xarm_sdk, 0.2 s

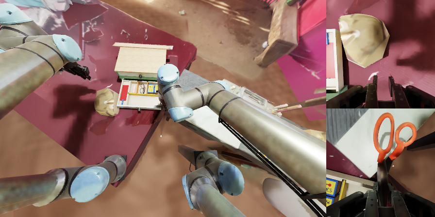R 383 -28 110, 0 0 -100, -98 -17 0, 22. L 554 465 177, 0 0 -100, 10 99 0, 24. Camera 180 -2 680, 30 -3 -95, -3 -100 2
right.set_servo_cartesian([382.7, -27.8, 110.5, -179.9, 0.2, -80.0])
right.set_gripper_position(211)
left.set_servo_cartesian([554.3, 465.0, 176.8, 179.9, 0.0, 174.1])
left.set_gripper_position(237)

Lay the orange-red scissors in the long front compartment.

right.set_servo_cartesian([406.9, 41.4, 119.0, -179.8, 0.2, -80.7])
right.set_gripper_position(0)
left.set_servo_cartesian([554.6, 487.0, 186.0, 179.8, 0.0, 174.1])
left.set_gripper_position(235)
